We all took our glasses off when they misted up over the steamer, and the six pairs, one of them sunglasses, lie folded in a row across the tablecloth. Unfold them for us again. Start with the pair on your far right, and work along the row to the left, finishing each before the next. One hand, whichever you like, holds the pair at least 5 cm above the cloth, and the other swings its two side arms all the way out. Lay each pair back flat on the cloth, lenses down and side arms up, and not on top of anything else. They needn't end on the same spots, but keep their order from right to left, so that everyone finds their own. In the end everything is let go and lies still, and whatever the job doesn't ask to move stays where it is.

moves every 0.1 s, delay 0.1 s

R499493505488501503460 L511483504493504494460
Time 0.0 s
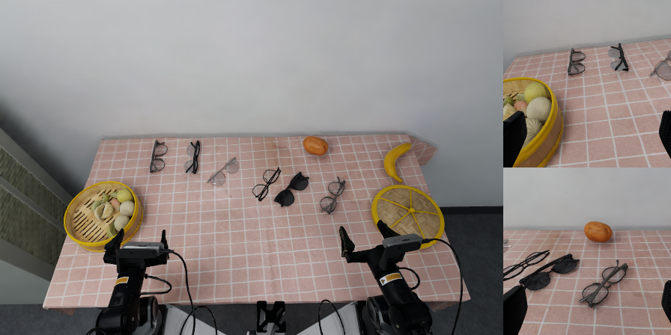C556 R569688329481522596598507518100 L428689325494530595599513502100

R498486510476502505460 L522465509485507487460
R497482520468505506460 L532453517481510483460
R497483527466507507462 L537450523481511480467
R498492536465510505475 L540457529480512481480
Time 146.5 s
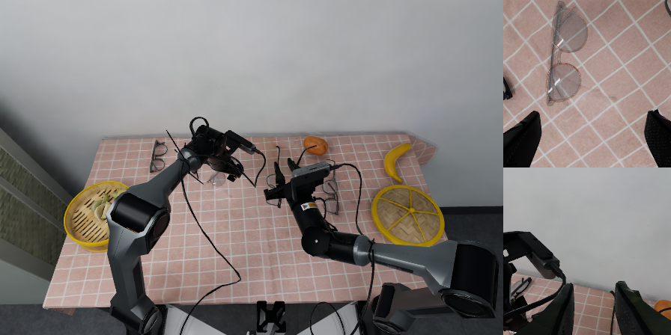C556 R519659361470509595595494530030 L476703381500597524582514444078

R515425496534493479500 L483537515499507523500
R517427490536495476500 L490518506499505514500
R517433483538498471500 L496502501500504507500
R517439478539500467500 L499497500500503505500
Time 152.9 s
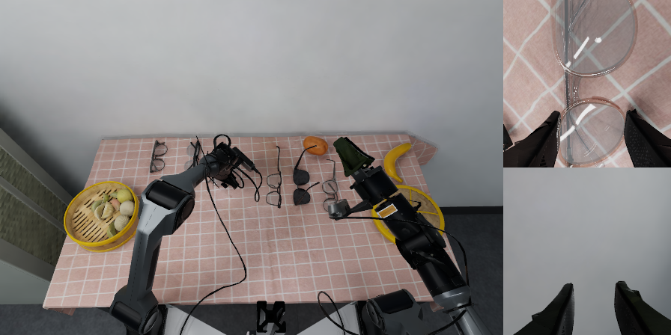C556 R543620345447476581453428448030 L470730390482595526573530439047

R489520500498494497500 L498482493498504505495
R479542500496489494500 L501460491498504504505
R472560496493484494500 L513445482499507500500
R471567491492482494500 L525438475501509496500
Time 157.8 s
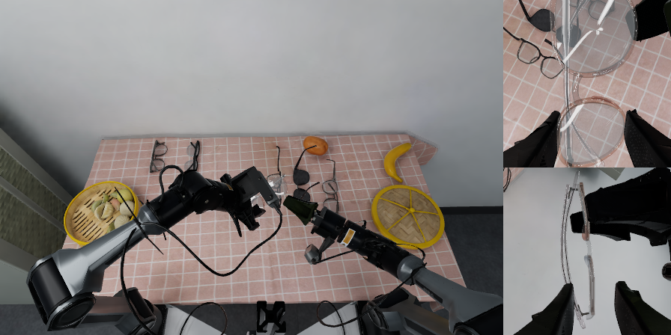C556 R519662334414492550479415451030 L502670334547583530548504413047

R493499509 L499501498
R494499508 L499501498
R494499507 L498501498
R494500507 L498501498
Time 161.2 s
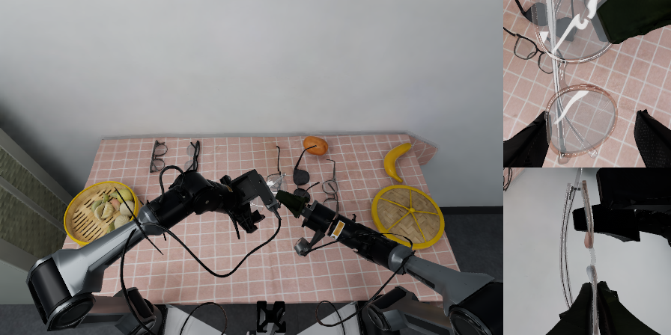C556 R514662338415493551479414453004 L501670333545585527545505411062

R503501501477500515497 L484463493500496497500
R505502502472500518497 L488468495503495494500
R505502501470499520497 L492476499504495491500
R504502500469498521497 L494480503504495490500
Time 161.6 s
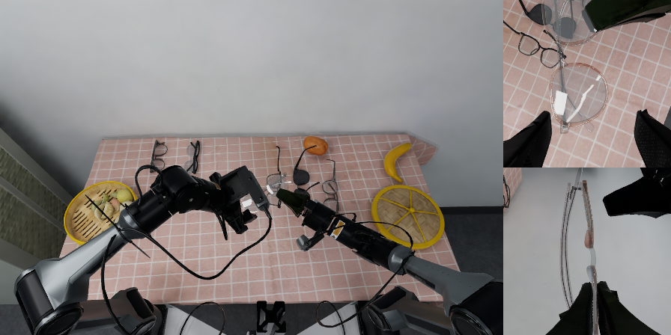C556 R515662339416493554493403475004 L496661329546584528545505411062

R505502500469498521497 L494483505502495488500
R505501500469499522497 L495483506499495485500
R505502500469499522497 L497482507496495483500
R505501500469499522497 L498481507494495481500
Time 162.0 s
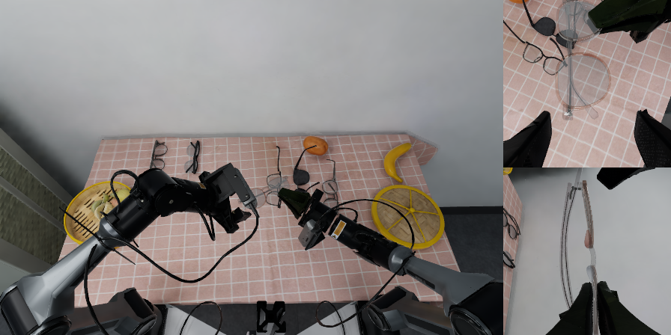C556 R516663340417493556515402510004 L493656328554579529547501412062

R505501499469498522497 L501481509493493481500
R505501499470498523497 L502482510493491481500
R506502499470499523497 L505485511493489482500
R505501499470499523497 L506486513494488483500
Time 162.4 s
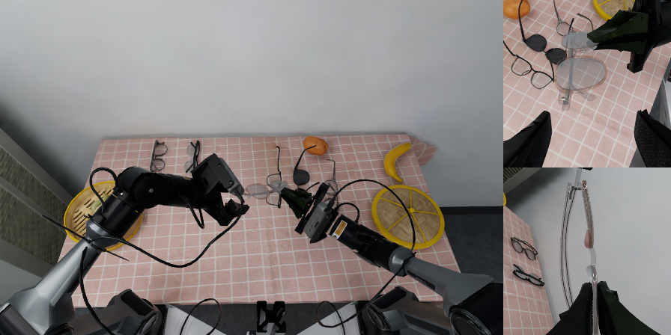C556 R518664341419494558537418543004 L493650328566570526549485414062

R505500500470499523497 L508487515495486484500
R505499500471498524497 L510489516495484485500
R506501499471498524497 L512491516496482487500
R506501499471499524497 L513493516496481488500
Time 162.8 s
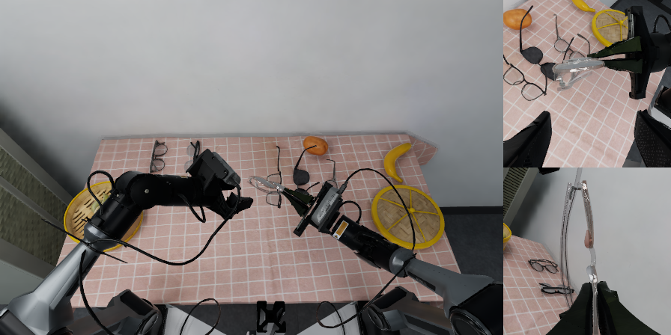C556 R519665342420494560554448567004 L495648330573562530555474421062

R505500499472499524497 L515494517498479490500
R505499499472499524497 L515495519500478491500
R505499499472498524497 L518495520503477493470
R505500499472498525497 L519496522504476495470
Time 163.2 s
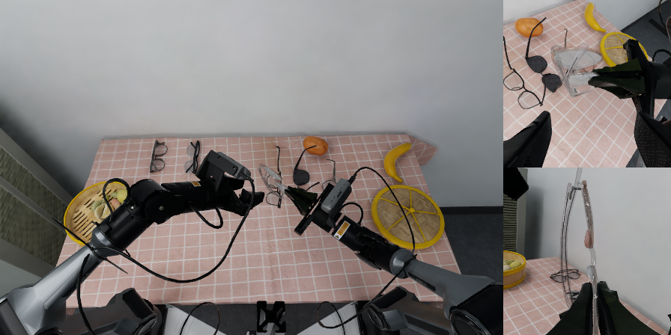C556 R521665343422494562563488577004 L500647332570557542566468432056

R506502499472499525497 L522499523506476498484
R506502499473499524497 L523500523508477500500
R506501499474499525497 L524498520511479500500
R506499499474498525497 L523499518512480502500
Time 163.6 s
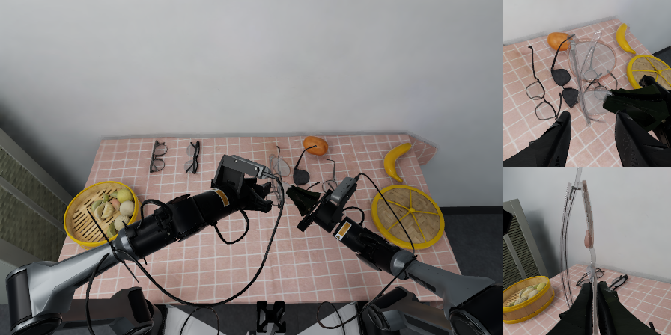C556 R522666344424495565560531574004 L506649337556555562582476447033

R506499499474498526497 L521500514513482504500
R505499499474498526497 L520501512514484506500
R502499497484498517497 L514500508510489503500
R501499497492499509497 L509498506505494500500
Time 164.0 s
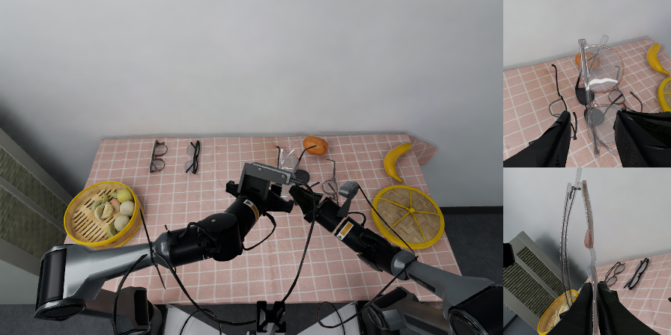C556 R524667344425494566547566558004 L512650340539549578591491460033

R501498497499499503497 L506497504502497497500
R500498497 L506497503500499496500
R500498496 L506498503500499497500
R499498495 L506499503
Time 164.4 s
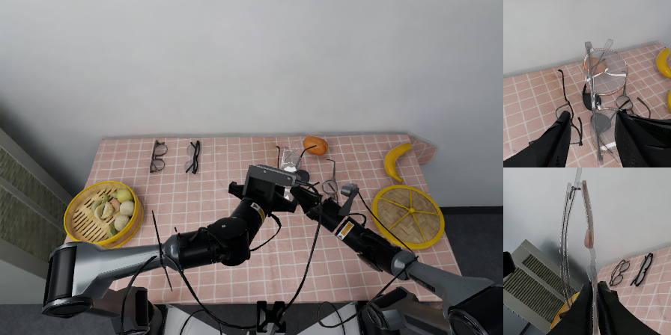C556 R525667345426494567544572554004 L512650341536547581593493463033

R499498495 L506499503
R499498495 L506499503
R499498495 L506499503
R499498496 L507499503
R499498497 L507500503
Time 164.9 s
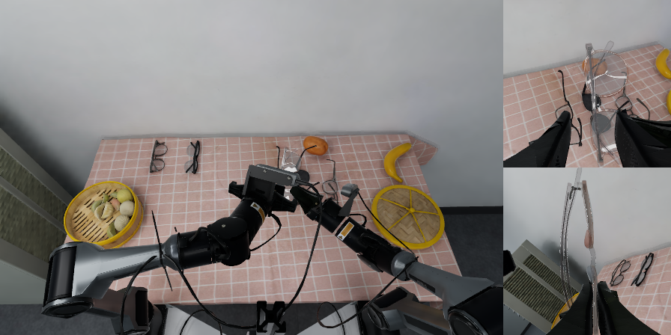C556 R525667345426494567543572554004 L512649341536547581593493463033

R499498497 L506500503
R499499498 L506500502
R499499498 L506500502
R499499498 L506500503
R499499498 L506500503
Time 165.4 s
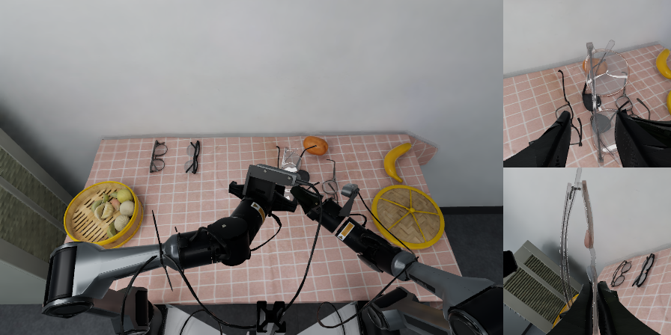C556 R525667344426493567543572555004 L512649341536547581593493463033

R499500498 L506500502
R499500498 L506500502
R498499497 L506500503
R498500497 L506500503
R499500498 L506500503
R499500498 L506500503
R498500498 L506500503
R498500498 L505499502
R499500498 L504498501
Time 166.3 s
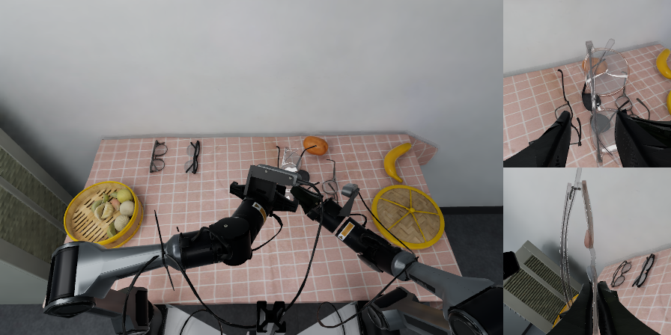C556 R525667344426493567543572555004 L513650341535547581593492464033

R499500498 L503498501
R498500497 L503498501
R498500498 L503498501
R499500498 L507505511501499497500
R499500498 L511511521502497496500
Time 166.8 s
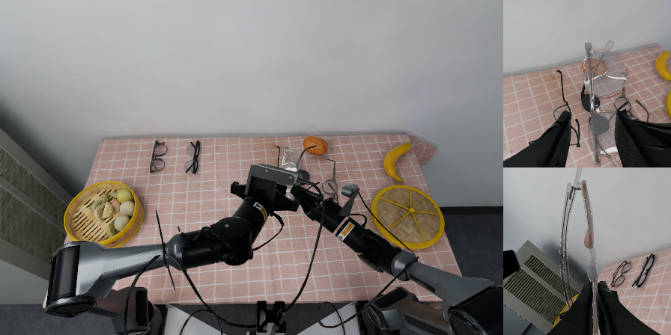C556 R525667344426493567543572555004 L513650341535547581593491464033

R498500497 L514516529502497497500
R498500498 L514518531502498498500
R498500498 L512513524
R499500498 L509507517
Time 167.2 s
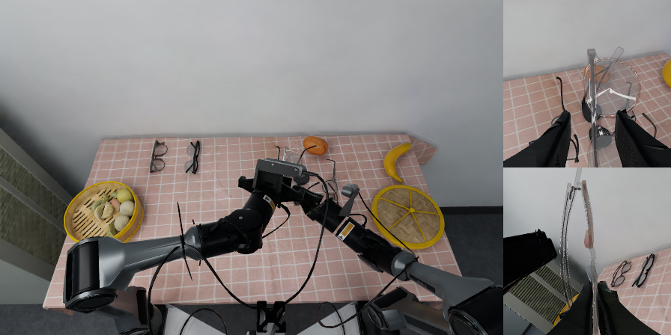C556 R525667344426493567543572555004 L517655350533545583594490468033

R499500498 L507503512
R498500498 L506501510
R498500498 L518499502502503504484
R498499498 L530496494504505509484
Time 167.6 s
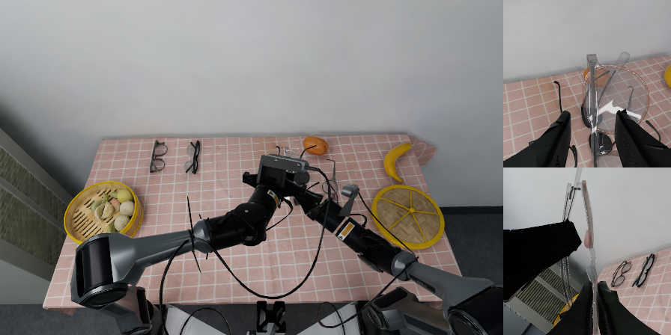C556 R525667344426493567543572555004 L519657354533544583594490468029

R499500498 L524496493504505508492
R498500497 L516498492502505505500
R496501496 L516499490500506501500
R496501496 L515499490500506499500
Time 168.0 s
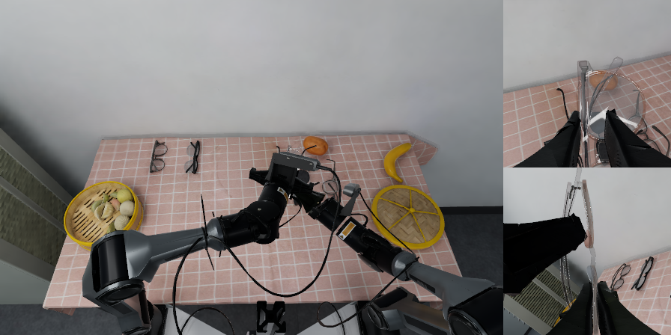C556 R526666345427492568543572554004 L522656356528544585595499469018

R496500496507499493497 L512494484496508497500
R495499496512500488497 L508489479491510496500
R495498496517500484497 L505485474489513495500
R495498496519501482497 L503481472488514493500
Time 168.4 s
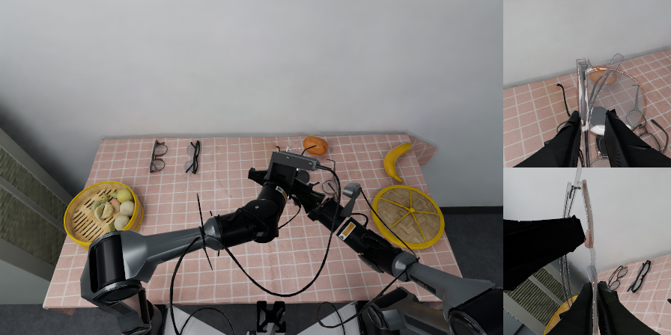C556 R526666345427492568547566559004 L521656354529548582594498467018

R496498497519501482497 L502481472488515493500
R497498498518502482497 L502480473489516493500
R497499499517502483497 L501479475491515493500
R497500500515502484497 L500479476492514492500
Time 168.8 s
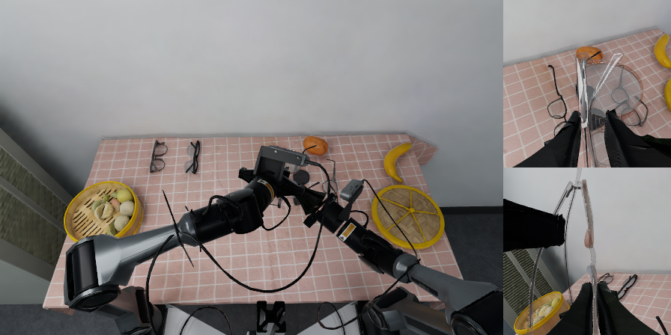C556 R525665344426491567558543569004 L517652348538558572591490460018

R498500501513502486497 L497481481494512491488
R498501501511502487497 L494482486495510490488
R498502501510502488497 L493485488496509489500
R498504501509502487497 L492487490496508489500
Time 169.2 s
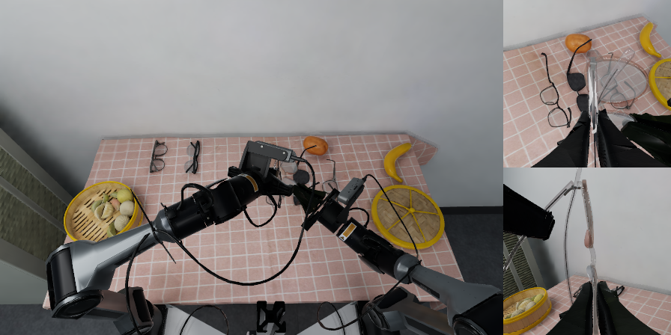C556 R525663343426489566563524574004 L512649345546562563587482454005

R499505502509502487497 L489488492496507490500
R500504502510502487497 L486487495497506491500
R499504501512503486497 L485487493496508493500
R500503502514504484497 L485486492495510496500
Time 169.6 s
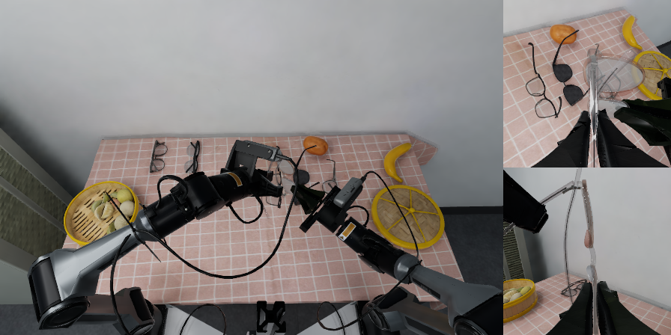C556 R524662343426489566566507575004 L509649342555563555582472449005

R500503501516504482497 L483486492496512498500
R501502501516504482497 L482485492496512499500
R501501501517504483497 L482484492497513500500
R501501500517504483497 L482484492498513500500
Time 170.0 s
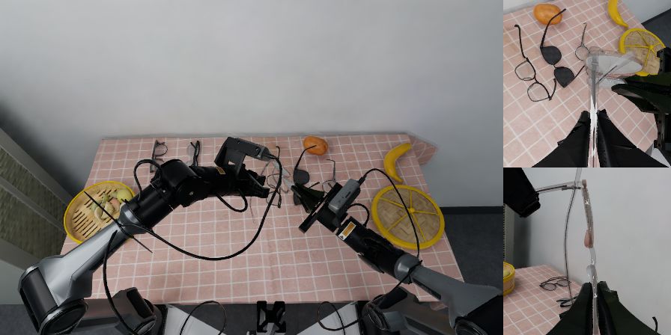C556 R524662343426489566567481572004 L505649339561568540575468441005

R501502500511503488497 L487484496501508499500
R501503500505502493497 L493484500503503497500
R501505501501501496497 L496485502504500496500
R501506502499501497497 L496486503504499496500
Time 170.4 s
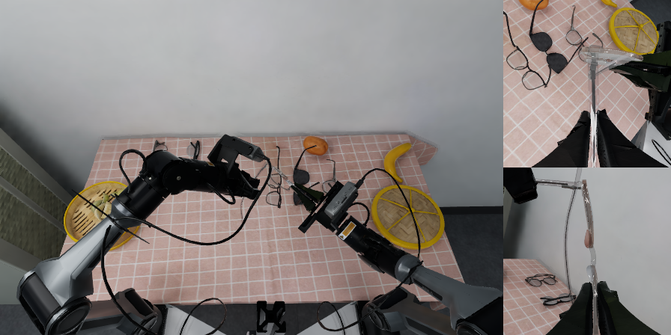C556 R524660343426488566565466567004 L502648337563571531569467436005

R502508504490501504497 L489478506504496494528
R503511506481500511497 L482471509505494491528
R503511508474499517497 L480464511505493489516
R503510509471499520497 L484463510504494489500
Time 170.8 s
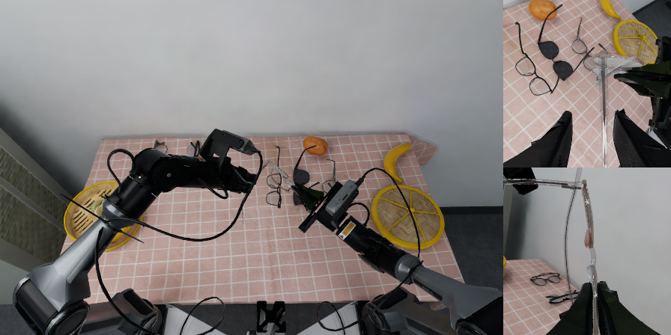C556 R525662344426490567567477570004 L498644340564567536571466438032

R502511510471499521497 L487468512504494490500
R501510510471499521497 L489474513505493491500
R501509509472499522497 L491488511504491494500
R501508509472499522497 L492497511504490496500
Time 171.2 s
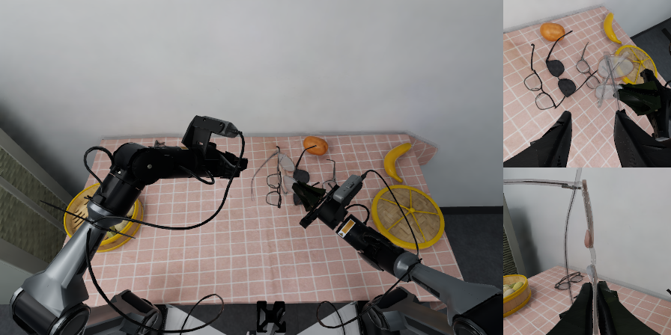C556 R526665346428495569568518571004 L493636344566561544573462443032

R501508509473500521497 L501507512504487500500
R501508509473500521497 L511516513504485503500
R501509508473500521497 L527520515505484507500
R502509509473501522497 L539525519506483510500
